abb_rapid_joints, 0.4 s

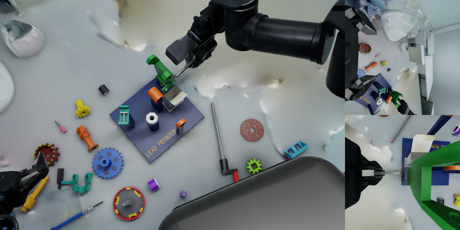R joints -61 -29 90 -62 1 10 60, 507 -162 73, -4 18 -98, 94 35 3, 18. L joints 25 16 28 -153 6 74 -37, 355 332 284, 79 -21 -58, -27 -96 -1, 107. Camera 164 42 907, 23 -9 -97, -36 -93 0
T_ROB_R: MoveAbsJ [-61.1,-29.3,89.9,-62.4,1.2,9.6,60.0], vmax, fine, tool0;
T_ROB_R: g_MoveTo 17.7;
T_ROB_L: MoveAbsJ [25.0,16.3,28.5,-153.3,6.5,73.8,-36.8], vmax, fine, tool0;
T_ROB_L: g_MoveTo 106.6;

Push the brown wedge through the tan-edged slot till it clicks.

T_ROB_R: MoveAbsJ [-61.1,-26.7,89.8,-59.2,1.0,8.8,60.0], vmax, fine, tool0;
T_ROB_R: g_MoveTo 0.0;
